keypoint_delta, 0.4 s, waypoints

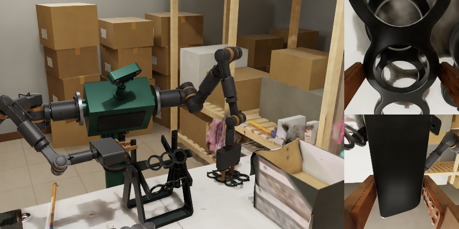R -156 610 1321, 86 0 51, -51 -4 86, 33. L 268 896 1590, 0 100 0, 72 0 69, 59. Base. Head 19 44. Camera 932, 0 34 94, 100 0 0

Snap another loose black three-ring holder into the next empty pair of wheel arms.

R501500499496500506503499494 L501496500469500472529500529 B500500500 E500500
